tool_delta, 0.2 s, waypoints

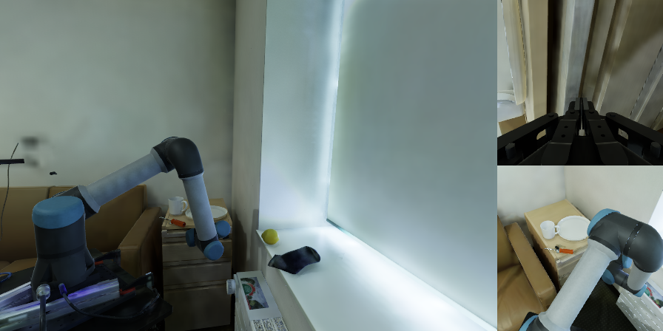R -241 564 1285, -44 46 77, 22 89 -40, 1. Camera 713, 0 13 99, 100 -1 0

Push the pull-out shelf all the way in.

R501497504500500499499
